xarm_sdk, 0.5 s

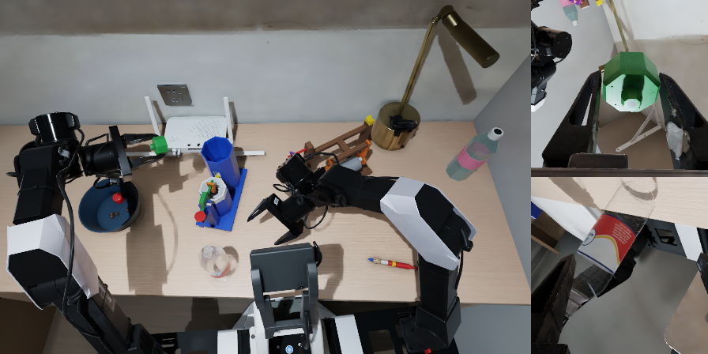R 242 24 123, -21 73 -65, -58 -63 -52, 83. L 392 227 306, 33 -89 -33, 92 22 33, 36. Camera 1 15 851, 47 -1 -88, -12 -99 -5
right.set_servo_cartesian([241.8, 24.3, 123.3, -141.1, 33.6, -18.5])
right.set_gripper_position(697)
left.set_servo_cartesian([391.6, 227.0, 305.8, 134.9, 62.4, 61.9])
left.set_gripper_position(306)

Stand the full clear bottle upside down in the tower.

right.set_servo_cartesian([225.2, 90.4, 115.5, -163.1, 73.1, -38.1])
right.set_gripper_position(699)
left.set_servo_cartesian([391.5, 227.0, 305.5, 135.1, 62.5, 62.0])
left.set_gripper_position(134)
